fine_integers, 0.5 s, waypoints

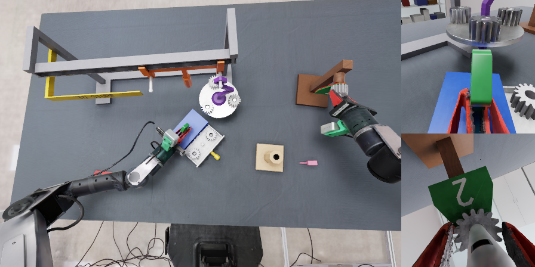R 487 -377 174, 84 3 -55, 19 92 34, 42. L 420 83 67, 72 -66 -24, -68 -74 -1, 10. Camera 304 -8 717, 15 7 -99, -2 -100 -7
48657,-37679,17431,4120,21196,2583,4156,42007,8334,6699,20214,-7922,15943,994

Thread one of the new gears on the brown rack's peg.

48759,-37751,17619,4099,21152,2575,5656,42007,8334,6699,20215,-7916,15940,0
